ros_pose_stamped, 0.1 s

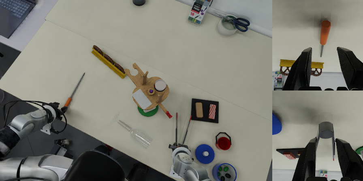R 251 -176 49, 46 11 -88, -21 98 1, 26. L 177 324 50, 57 5 -82, -8 100 0, 34. Camera 106 -58 940, 29 14 -95, 45 -89 0
right_pose: {position: {x: 0.2514, y: -0.1763, z: 0.0489}, orientation: {x: -0.099, y: 0.965, z: 0.031, w: 0.240}}
right_gripper: {position: 0.0264}
left_pose: {position: {x: 0.1774, y: 0.3236, z: 0.0500}, orientation: {x: -0.036, y: 0.953, z: 0.012, w: 0.299}}
left_gripper: {position: 0.0342}

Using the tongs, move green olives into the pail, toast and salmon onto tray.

right_pose: {position: {x: 0.2384, y: -0.1798, z: 0.0403}, orientation: {x: -0.104, y: 0.964, z: 0.032, w: 0.241}}
right_gripper: {position: 0.0244}
left_pose: {position: {x: 0.1775, y: 0.3236, z: 0.0500}, orientation: {x: -0.035, y: 0.953, z: 0.013, w: 0.299}}
left_gripper: {position: 0.0344}
